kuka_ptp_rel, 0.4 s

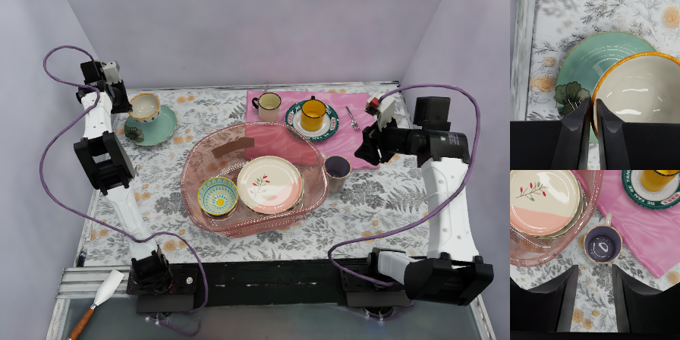R joints -8 66 75 -60 -41 -37, 270 -247 282, 57 58 -59, 71 -71 -1, 33. L joints 20 137 128 -42 13 3, 570 473 127, 67 0 -74, 15 -98 14, 5. Camera -208 18 982, 51 1 -86, -1 -100 -2

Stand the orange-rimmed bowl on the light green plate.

R: GRIP(34.1)
L: PTP_REL {A1 -0.22, A2 -0.02, A3 -5.92, A4 5.94, A5 -0.51, A6 -0.13}
L: GRIP(0.0)
